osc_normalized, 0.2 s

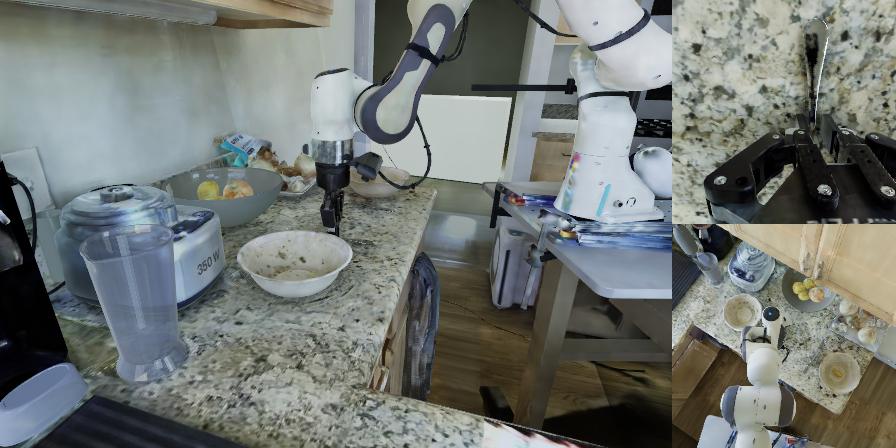R 607 92 18, -1 0 -100, 19 98 0, 21. Camera 588 945 384, 1 -93 -37, -100 -2 0

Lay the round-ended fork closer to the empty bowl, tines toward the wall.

[0.001, -0.001, 0.005, 0.000, 0.000, 0.000, 0.54]
